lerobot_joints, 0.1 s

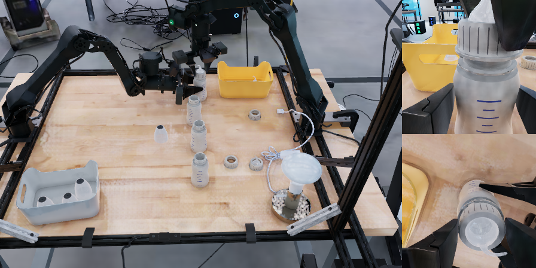R joints -29 120 104 -73 0 -141, 204 -109 115, -1 -1 -100, -40 92 0, 38. L joints 28 144 73 63 25 4, 205 -106 59, 4 -99 -10, -100 -5 0, 46. Camera -873 -73 813, 74 -3 -68, -3 -100 1
{"right_j1.pos": -29.0, "right_j2.pos": 120.2, "right_j3.pos": 103.8, "right_j4.pos": -73.4, "right_j5.pos": -0.4, "right_j6.pos": -141.2, "right_grip.pos": 48, "left_j1.pos": 27.8, "left_j2.pos": 143.8, "left_j3.pos": 73.4, "left_j4.pos": 63.1, "left_j5.pos": 24.6, "left_j6.pos": 4.1, "left_grip.pos": 58}

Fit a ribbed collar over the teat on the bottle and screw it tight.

{"right_j1.pos": -29.3, "right_j2.pos": 120.4, "right_j3.pos": 103.3, "right_j4.pos": -72.7, "right_j5.pos": -1.2, "right_j6.pos": -114.0, "right_grip.pos": 0, "left_j1.pos": 27.8, "left_j2.pos": 143.8, "left_j3.pos": 73.4, "left_j4.pos": 63.1, "left_j5.pos": 24.6, "left_j6.pos": 4.1, "left_grip.pos": 1}
